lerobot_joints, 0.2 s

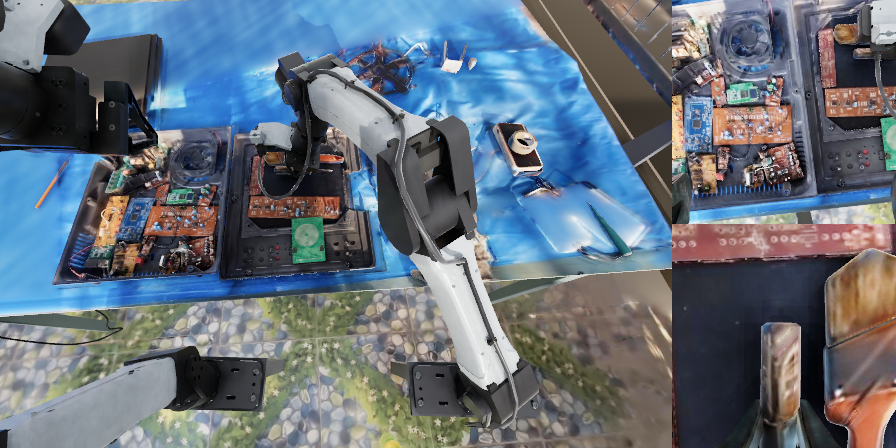R joints 33 146 133 -66 -17 -56, 423 101 29, -1 34 -94, 100 0 -1, 18. L joints 12 77 99 -85 5 11, 273 271 301, 46 0 -89, -2 -100 -1, 98. Camera 53 -1 547, 42 1 -91, 2 -100 -1
{"right_j1.pos": 32.5, "right_j2.pos": 146.4, "right_j3.pos": 132.6, "right_j4.pos": -65.6, "right_j5.pos": -17.4, "right_j6.pos": -55.5, "right_grip.pos": 18, "left_j1.pos": 11.7, "left_j2.pos": 77.4, "left_j3.pos": 99.0, "left_j4.pos": -85.0, "left_j5.pos": 5.1, "left_j6.pos": 11.4, "left_grip.pos": 100}

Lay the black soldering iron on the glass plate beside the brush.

{"right_j1.pos": 32.7, "right_j2.pos": 145.3, "right_j3.pos": 130.1, "right_j4.pos": -64.0, "right_j5.pos": -17.8, "right_j6.pos": -55.7, "right_grip.pos": 0, "left_j1.pos": 11.7, "left_j2.pos": 77.4, "left_j3.pos": 99.0, "left_j4.pos": -85.0, "left_j5.pos": 5.1, "left_j6.pos": 11.4, "left_grip.pos": 100}
